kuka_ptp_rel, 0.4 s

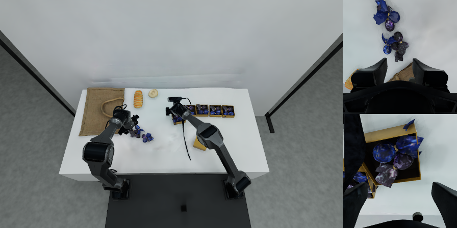R joints 32 147 -122 -18 52 45, 490 -7 67, 41 -1 -91, -1 100 -1, 93. L joints -8 99 -61 5 51 -59, 327 273 157, 14 3 -99, -74 67 -8, 47. Camera -116 29 1141, 48 0 -88, 0 -100 0

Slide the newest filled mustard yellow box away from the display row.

R: PTP_REL {A1 -0.46, A2 -7.14, A3 14.65, A4 0.58, A5 -8.86, A6 -3.98}
R: GRIP(96.4)
L: GRIP(48.4)
